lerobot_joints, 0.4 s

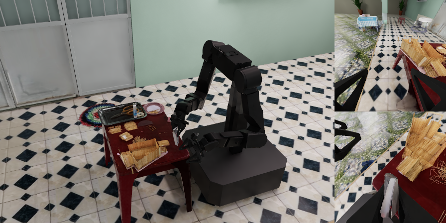R joints -17 -4 43 -98 -15 -6 66, 390 130 102, 46 56 -69, 68 -72 -13, 22. L joints -6 -17 14 110 23 -7 -39, 422 334 129, 93 -2 -36, -1 -100 3, 99. Camera 910 1424 1223, -28 -78 -56, -94 34 0
{"right_j1.pos": -17.0, "right_j2.pos": -4.1, "right_j3.pos": 43.2, "right_j4.pos": -97.7, "right_j5.pos": -15.2, "right_j6.pos": -5.9, "right_j7.pos": 66.4, "right_grip.pos": 22, "left_j1.pos": -6.2, "left_j2.pos": -17.0, "left_j3.pos": 14.3, "left_j4.pos": 109.9, "left_j5.pos": 22.5, "left_j6.pos": -7.3, "left_j7.pos": -38.6, "left_grip.pos": 99}

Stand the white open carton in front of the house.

{"right_j1.pos": -18.3, "right_j2.pos": -5.4, "right_j3.pos": 47.0, "right_j4.pos": -92.5, "right_j5.pos": -15.4, "right_j6.pos": -6.6, "right_j7.pos": 62.8, "right_grip.pos": 19, "left_j1.pos": -6.2, "left_j2.pos": -17.0, "left_j3.pos": 14.3, "left_j4.pos": 109.9, "left_j5.pos": 22.5, "left_j6.pos": -7.3, "left_j7.pos": -38.6, "left_grip.pos": 99}
